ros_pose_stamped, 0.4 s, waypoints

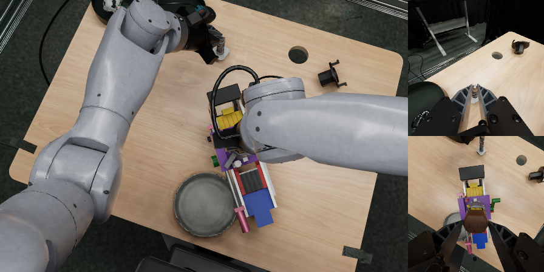R 323 19 190, 16 10 -98, 50 -87 -1, 45. L 567 151 80, 54 -46 -71, -65 -76 0, 9. Camera 93 23 937, 27 9 -96, 33 -95 0
right_pose: {position: {x: 0.3233, y: 0.0190, z: 0.1903}, orientation: {x: -0.962, y: -0.257, z: -0.089, w: 0.031}}
right_gripper: {position: 0.0449}
left_pose: {position: {x: 0.5667, y: 0.1513, z: 0.0802}, orientation: {x: 0.867, y: -0.318, z: 0.360, w: 0.131}}
left_gripper: {position: 0.0093}

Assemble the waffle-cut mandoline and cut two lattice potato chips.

right_pose: {position: {x: 0.3251, y: 0.0199, z: 0.1825}, orientation: {x: -0.962, y: -0.256, z: -0.089, w: 0.031}}
right_gripper: {position: 0.0000}
left_pose: {position: {x: 0.5668, y: 0.1515, z: 0.0804}, orientation: {x: 0.867, y: -0.317, z: 0.361, w: 0.131}}
left_gripper: {position: 0.0000}
